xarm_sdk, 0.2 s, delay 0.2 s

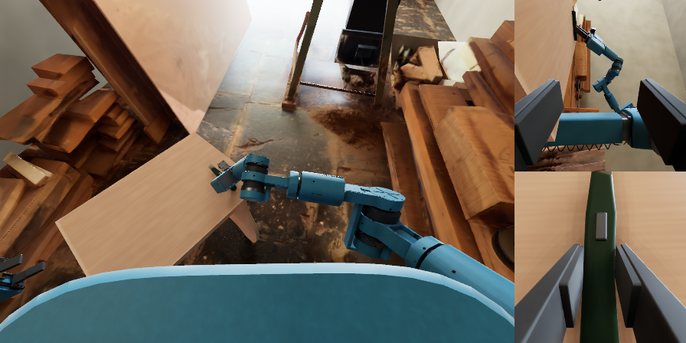R 517 111 602, 41 39 -82, 69 -72 0, 21. L 215 582 671, 43 -90 9, 2 11 99, 54. Base. Camera 65 -1 1262, 59 -1 -81, -2 -100 -1
right.set_servo_cartesian([516.9, 111.2, 601.8, -179.8, -34.6, 43.7])
right.set_gripper_position(245)
left.set_servo_cartesian([214.5, 582.1, 670.6, 84.6, 3.6, 25.5])
left.set_gripper_position(637)
base.move(0.0, 0.0, 0.0)

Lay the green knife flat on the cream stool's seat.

right.set_servo_cartesian([517.6, 113.8, 599.8, -179.6, -35.0, 43.7])
right.set_gripper_position(0)
left.set_servo_cartesian([214.5, 582.0, 670.6, 84.5, 3.5, 25.5])
left.set_gripper_position(634)
